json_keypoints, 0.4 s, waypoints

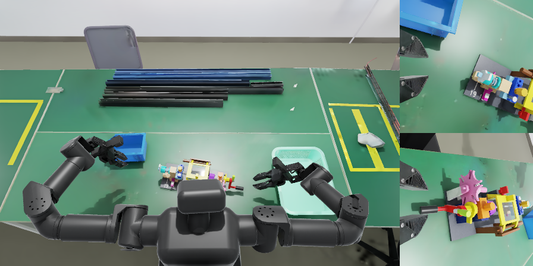R 316 -297 157, 0 75 -66, 96 -18 -20, 39. L 389 400 233, 10 -40 -91, -97 -26 1, 29. Camera -161 -12 1384, 54 1 -84, 1 -100 -1
{"right": {"points": [315.1, -386.8, 236.0, 287.1, -291.6, 162.4, 343.9, -302.1, 150.7]}, "left": {"points": [377.1, 448.4, 342.8, 365.6, 393.9, 233.7, 413.1, 406.7, 233.3]}}

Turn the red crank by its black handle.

{"done": true}
